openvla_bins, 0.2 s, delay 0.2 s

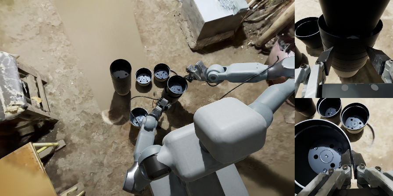R 253 -142 1298, -44 0 90, 66 -68 32, 4. L 153 0 1365, 48 -55 68, 83 54 -15, 61. Camera 1502, 0 -28 -96

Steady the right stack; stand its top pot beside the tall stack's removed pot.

128 125 122 128 128 128 0 128 128 128 128 128 128 152
